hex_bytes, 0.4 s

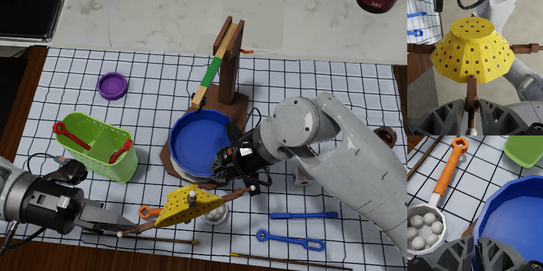R 29 735 253, -58 81 -7, -29 -12 95, 5. L -111 581 110, 97 8 -25, 8 -100 -4, 13. Camera 806, 0 91 42, 100 0 0

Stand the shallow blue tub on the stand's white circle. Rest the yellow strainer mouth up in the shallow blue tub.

8597FB84483E80179CFFF8008008007FA8047FAFFF
